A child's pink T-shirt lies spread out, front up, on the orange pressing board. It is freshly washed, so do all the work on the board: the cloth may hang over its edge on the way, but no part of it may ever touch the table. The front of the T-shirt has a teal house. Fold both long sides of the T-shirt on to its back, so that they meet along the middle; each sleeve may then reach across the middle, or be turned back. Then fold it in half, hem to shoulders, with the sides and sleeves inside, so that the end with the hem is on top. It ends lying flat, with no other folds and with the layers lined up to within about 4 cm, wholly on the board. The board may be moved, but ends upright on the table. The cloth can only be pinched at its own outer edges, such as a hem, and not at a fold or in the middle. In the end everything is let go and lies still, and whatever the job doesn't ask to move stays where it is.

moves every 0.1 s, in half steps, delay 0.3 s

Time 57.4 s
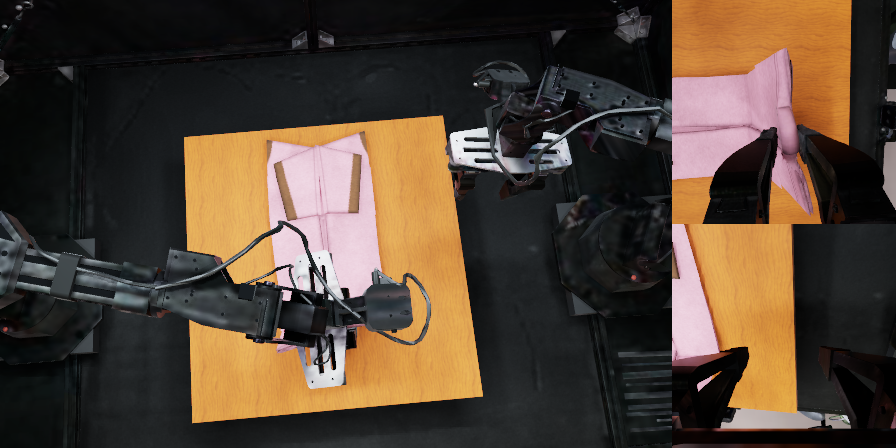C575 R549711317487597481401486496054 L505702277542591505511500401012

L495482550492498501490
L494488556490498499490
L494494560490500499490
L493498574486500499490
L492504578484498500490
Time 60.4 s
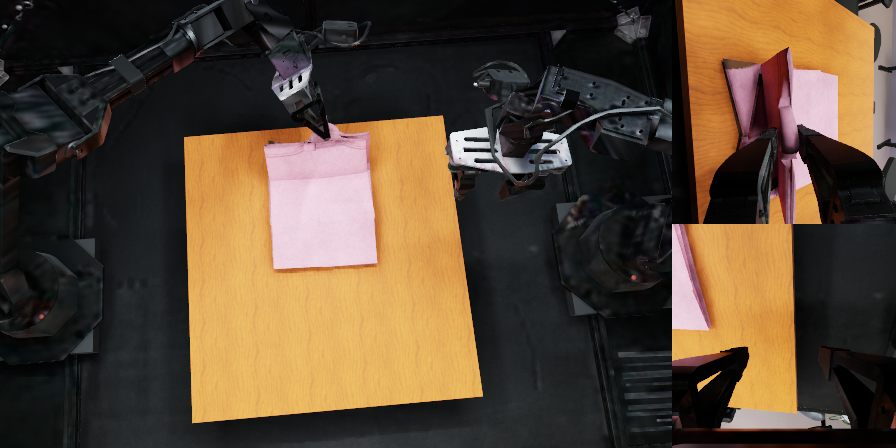C575 R549711317487597481401486496054 L497725346550565443508431428013

L503510494
L502506496
L502502496
L499506514514500501500
L497510534532500503500
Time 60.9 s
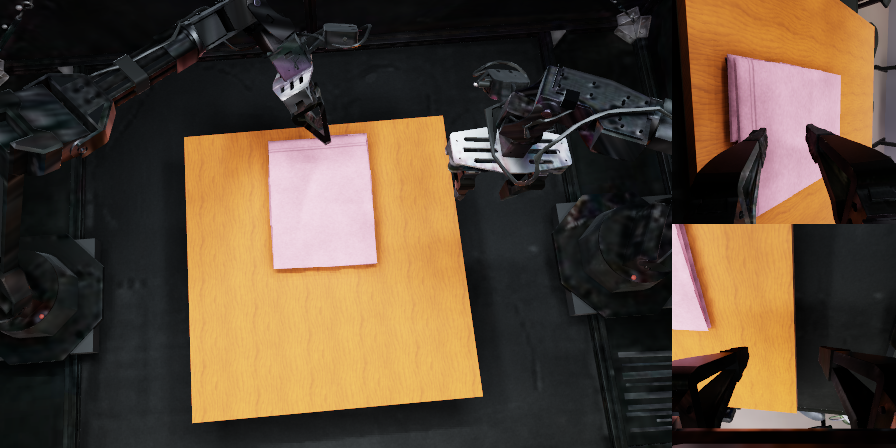C575 R549711317487597481401486496054 L497727346549564441509429430028

L492504543544500504513
L488486543548502505513
L475442530550502503523
L460414514550502503516
L436402500550500503509
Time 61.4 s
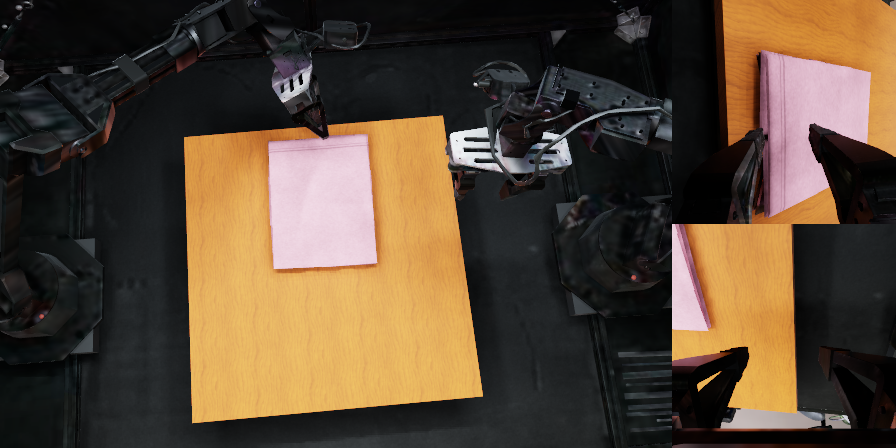C575 R549711317487597481401486496054 L495730352547574452511441420036

L416406492548500505500
L439440492530500505500
L468474495516500504500
L488500497
L494502495
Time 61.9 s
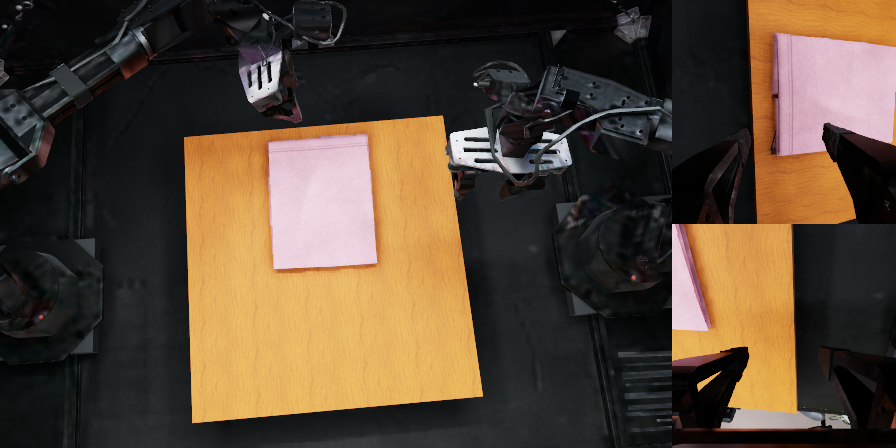C575 R549711317487597481401486496054 L485713354545587480511473404054

L496500496
L498498496
L498500496
hold
hold
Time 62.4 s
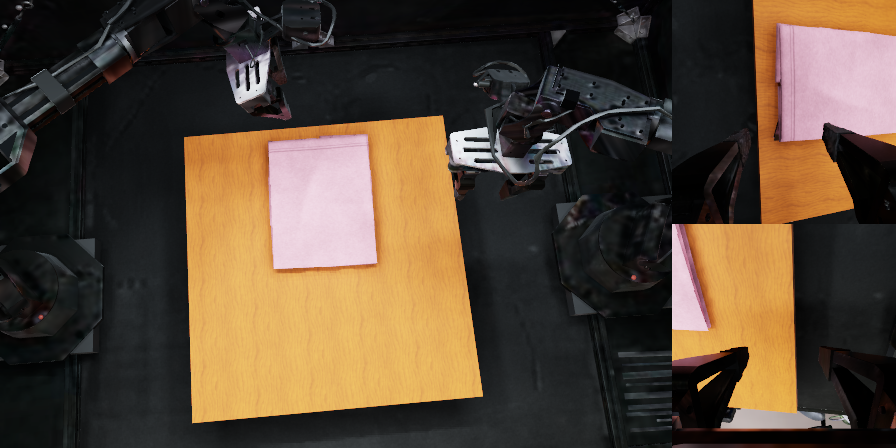C575 R549711317487597481401486496054 L482712354544588484511477403054

hold
hold
hold
hold
hold
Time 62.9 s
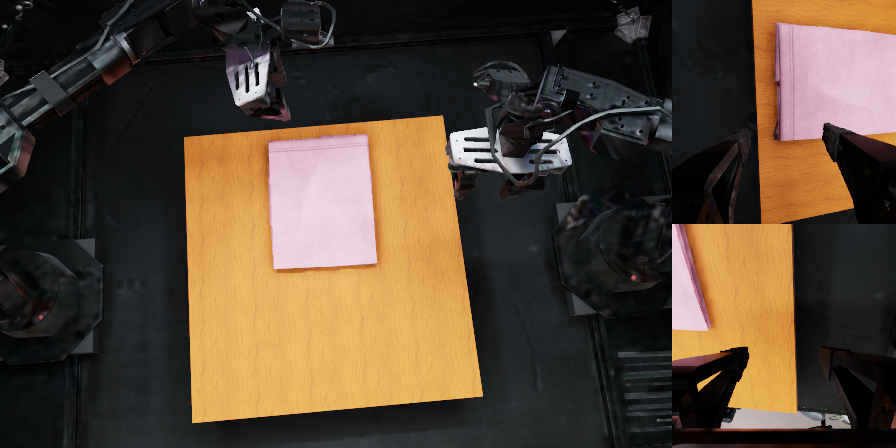C575 R549711317487597481401486496054 L482711354544589484511477403054

hold
hold
hold
hold
hold
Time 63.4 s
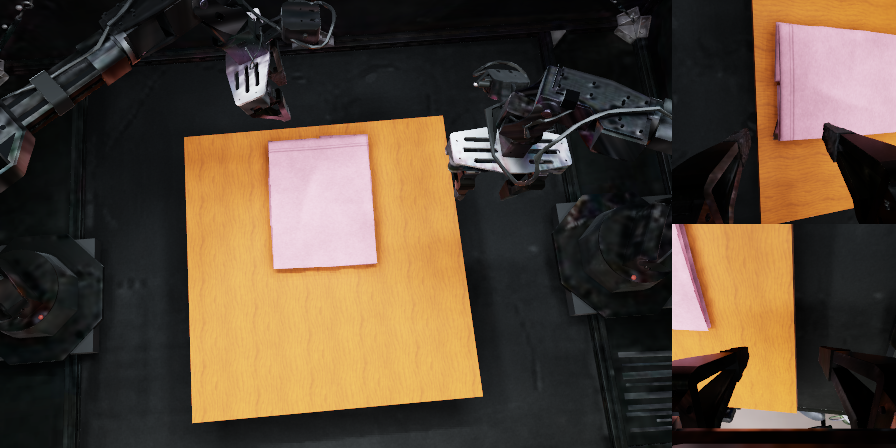C575 R549711317487597481401486496054 L482712354544589484511477403054

hold
hold
hold
hold
hold
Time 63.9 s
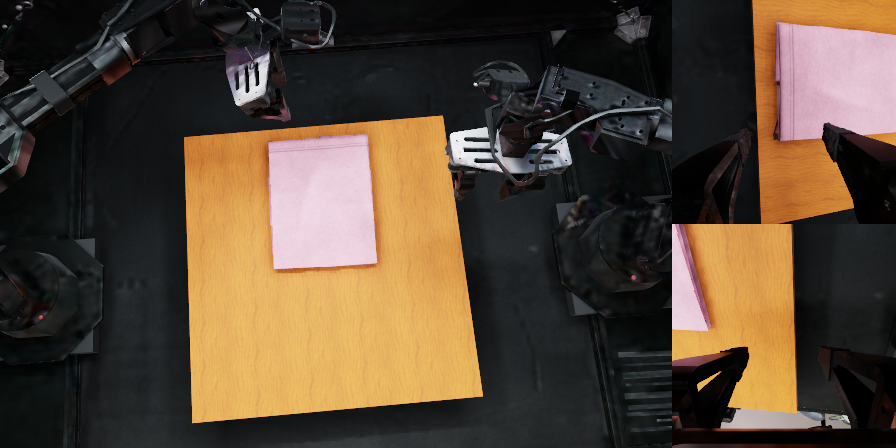C575 R549711317487597481401486496054 L482712354544589484511477403054

done
